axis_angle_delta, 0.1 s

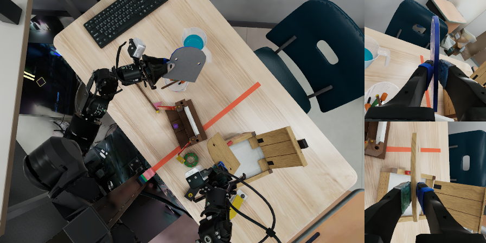R 286 -96 315, 53 44 -72, 83 -7 56, 5. L 364 214 279, 92 -34 -22, -15 -79 59, 5. Camera 251 21 1074, 4 5 -100, 78 -62 0

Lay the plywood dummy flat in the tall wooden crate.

right position: 0.0 -1.4 -0.7; rotation: -0.26 -0.95 0.16 9.2; gripper: 0.0
left position: -0.1 -1.0 0.2; rotation: 0.67 -0.69 -0.28 8.9; gripper: 0.0
